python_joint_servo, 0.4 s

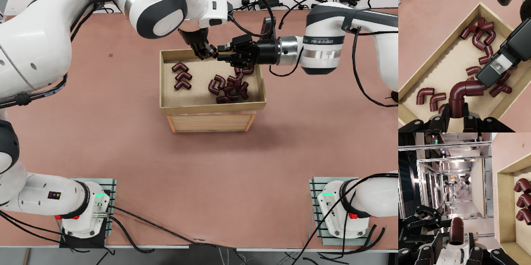R joints 14 0 19 -131 111 116 -42, 426 -24 404, 2 100 -3, -8 -3 -100, 40. L joints -6 10 -47 -93 9 109 -10, 421 42 409, 12 -11 -99, -71 -71 -1, 22. Camera -55 34 1047, 32 2 -95, -1 -100 -2
right.servo_j([0.240, 0.003, 0.324, -2.279, 1.944, 2.017, -0.733])
right.gripper.move(0.040)
left.servo_j([-0.101, 0.166, -0.813, -1.630, 0.156, 1.902, -0.167])
left.gripper.move(0.022)

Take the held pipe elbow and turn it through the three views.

right.servo_j([0.262, 0.037, 0.333, -2.243, 1.958, 2.044, -0.741])
left.gripper.move(0.000)
